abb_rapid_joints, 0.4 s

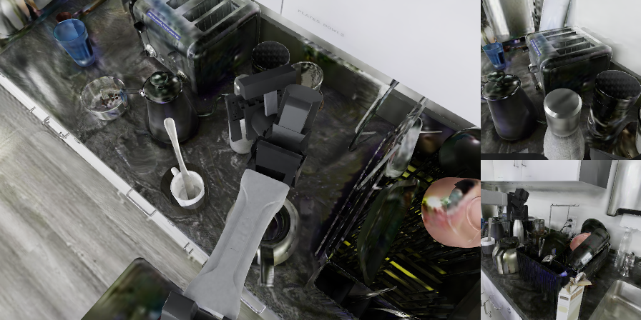R joints 15 109 104 -26 -43 -20, 467 234 206, 43 83 -37, 88 -47 -3, 74. Camera 152 5 782, 34 27 -90, 63 -78 1
MoveAbsJ [15.1,108.5,104.0,-25.7,-43.2,-20.0], vmax, fine, tool0;
g_MoveTo 74.0;

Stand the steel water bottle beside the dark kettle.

MoveAbsJ [8.9,103.9,105.9,-35.0,-49.4,-25.0], vmax, fine, tool0;
